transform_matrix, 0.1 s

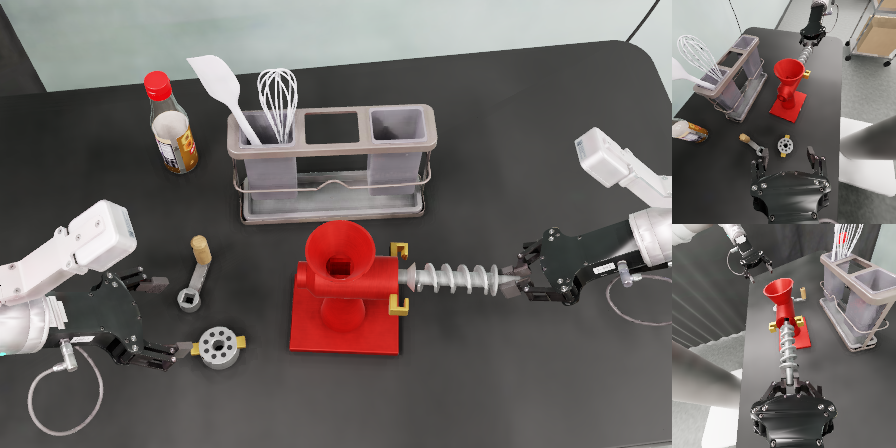R 414 -191 112, 1 86 -51, 95 -17 -26, 12. L 400 177 154, 22 -69 -69, -95 -30 0, 69. Camera 100 42 841, 49 -6 -87, -13 -99 0
right matrix: 0.315 0.949 0.013 0.414 0.482 -0.172 0.859 -0.191 0.818 -0.264 -0.512 0.112; gripper: 0.012
left matrix: 0.208 -0.953 0.223 0.400 -0.659 -0.304 -0.688 0.177 0.723 -0.004 -0.691 0.154; gripper: 0.069

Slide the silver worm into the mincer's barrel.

right matrix: 0.312 0.950 0.007 0.415 0.484 -0.165 0.859 -0.175 0.818 -0.265 -0.511 0.112; gripper: 0.000
left matrix: 0.209 -0.952 0.222 0.400 -0.657 -0.305 -0.689 0.176 0.724 -0.002 -0.690 0.155; gripper: 0.070
